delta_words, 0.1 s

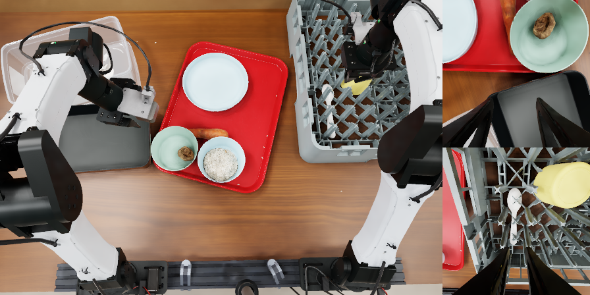R 307 629 371, 0 100 -2, 100 0 1, 22. L -198 678 299, 36 93 0, -24 10 -97, 52. Camera 789, 0 95 30, 100 0 0

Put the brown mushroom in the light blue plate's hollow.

R right 0 open 1 L right 31 up 7 near 18 cw 4 tipleft 1
